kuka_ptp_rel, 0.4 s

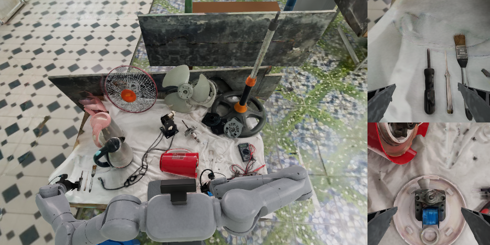R joints -26 -22 -34 -138 102 5 -60, 203 -164 126, 31 7 -95, 22 -98 0, 77. L joints 109 -36 -115 -51 -17 20 -46, 272 664 85, 52 5 -85, 0 -100 -7, 78. Camera -96 -20 1329, 52 -1 -85, -4 -100 -2

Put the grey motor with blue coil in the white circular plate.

R: PTP_REL {A1 0.90, A2 0.92, A3 0.38, A4 -1.39, A5 0.83, A6 0.89, A7 -0.60}
R: GRIP(78.4)
L: GRIP(78.4)
